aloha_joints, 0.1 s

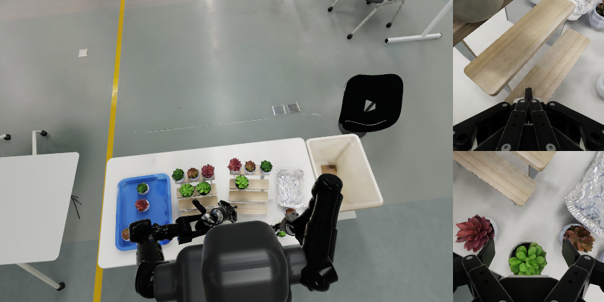R joints 83 -23 -73 121 -65 -38 -31, 206 -238 116, 30 17 -94, 52 -86 1, 88. L joints -35 5 -3 -87 -62 27 -28, 288 -31 69, 37 -53 -76, -82 -57 0, 0. Camera 24 4 1356, 41 0 -91, -4 -100 -1
[-0.604, 0.084, -0.046, -1.518, -1.081, 0.469, -0.487, 0.00, 1.456, -0.400, -1.279, 2.117, -1.135, -0.666, -0.539, 0.99]

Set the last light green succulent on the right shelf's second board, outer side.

[-0.604, 0.084, -0.046, -1.518, -1.081, 0.469, -0.487, 0.00, 1.292, -0.471, -1.322, 2.133, -1.344, -0.775, -0.675, 1.00]
